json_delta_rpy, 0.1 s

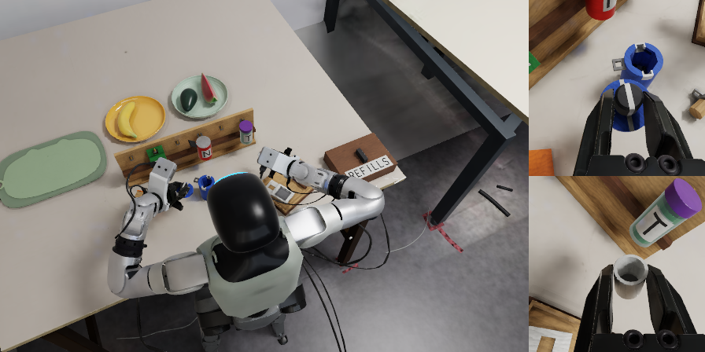R 325 -167 103, 84 39 -37, 54 -65 54, 24. L 296 79 121, 49 -65 -58, -79 -61 1, 22. Camera -331 101 1104, 49 -21 -84, -38 -93 1

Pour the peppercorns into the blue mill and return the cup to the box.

{"right": {"position": {"x": -1.7, "y": -15.6, "z": -6.2}, "rotation": {"roll": 4.1, "pitch": 2.4, "yaw": -3.5}, "grip": 0.00}, "left": {"grip": 0.00}}
